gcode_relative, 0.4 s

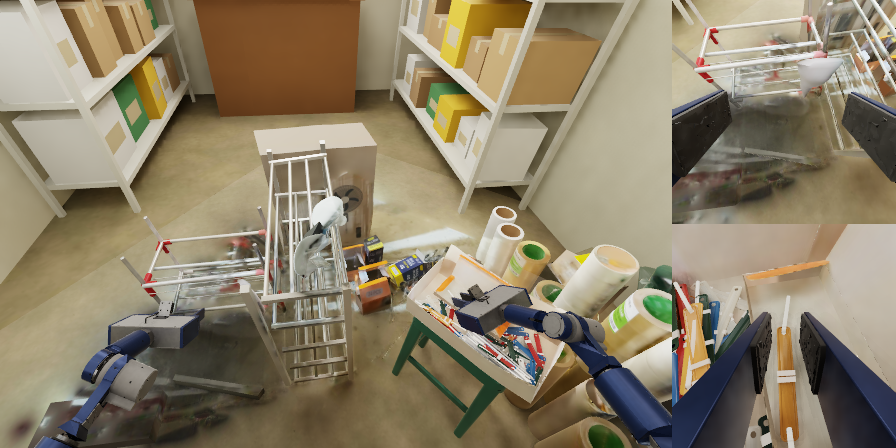R 640 -370 476, 67 22 -71, 45 -88 15, 21. L 574 382 500, 74 0 -67, -1 -100 -2, 86. Base. Camera 119 -1 1243, 73 -1 -68, 0 -100 2

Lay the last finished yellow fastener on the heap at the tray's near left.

T1 G91 G1 X-0.4 Y0.8 Z-4.4 A0.1 B-0.2 C-0.2 S20.4
M100 (base) 0.0 0.0 -0.1
